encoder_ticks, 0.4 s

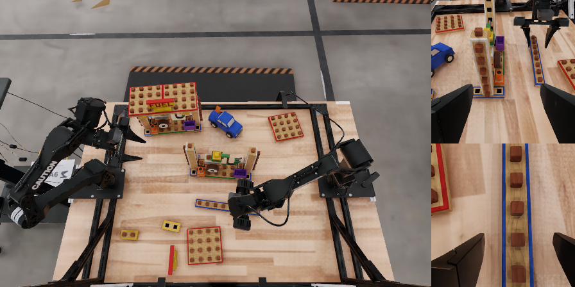R joints 20 107 62 -17 13 23, -101 -49 54, 7 50 -86, 99 -13 0, 56. L joints 57 33 43 -59 51 42, 48 270 256, -7 -87 -49, -100 8 -1, 55. Camera -296 6 1050, 42 1 -91, 0 -100 -1
2271,3270,2755,1856,2199,2314,56,2693,2427,2542,1372,2624,2526,55

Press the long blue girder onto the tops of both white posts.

2260,3323,2768,1895,2194,2305,47,2688,2438,2544,1372,2619,2521,56
